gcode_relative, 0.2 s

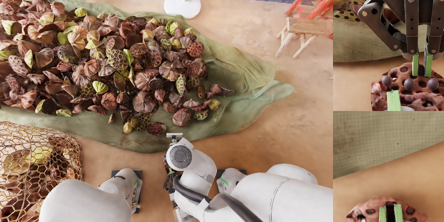R 130 29 51, -7 -1 -100, 10 -100 0, 10. L 69 53 48, 88 28 -38, 31 -95 0, 0. Camera 172 76 779, 32 0 -95, 0 -100 0

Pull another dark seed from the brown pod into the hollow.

T1 G91 G1 X-0.6 Y-0.8 Z11.8 A0.0 B0.0 C0.0 S0.1
T2 G91 G1 X-0.4 Y0.4 Z-0.1 A0.0 B0.0 C0.0 S0.3
